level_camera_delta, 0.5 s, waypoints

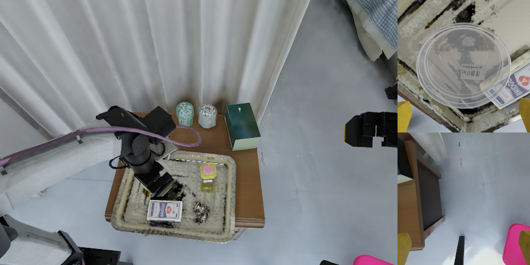R 370 401 241, 4 89 44, 99 1 -11, 94. L -139 598 234, 0 100 1, 75 0 -66, 94. Camera 697, 0 85 53, 100 0 0

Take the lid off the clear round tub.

L496534496499499501500
